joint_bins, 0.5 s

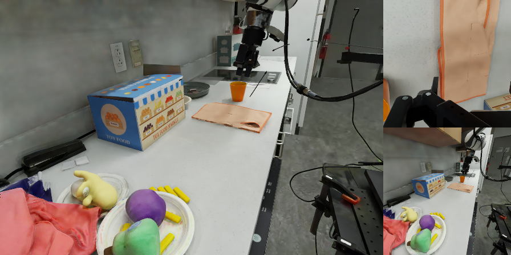R joints -29 15 -12 -105 22 116 -38, 512 -349 161, 17 23 -96, 20 94 26, 89. Camera 383 473 359, 35 -82 -45, -93 -37 -5

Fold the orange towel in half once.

128 127 128 127 128 128 128 255
